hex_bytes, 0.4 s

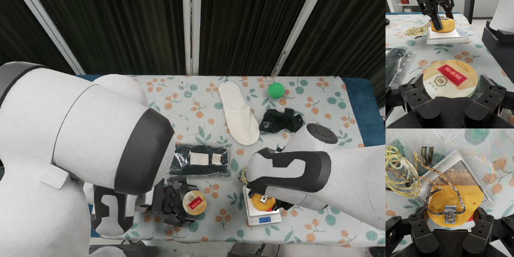R 227 817 120, -17 94 -29, 86 0 -52, 65. L 20 848 114, 92 39 -7, -8 0 -100, 85. Camera 864, 1 92 40, 100 -2 0

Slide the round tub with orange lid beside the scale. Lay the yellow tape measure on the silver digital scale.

8027FE7FB800800800B55800800800800800800000
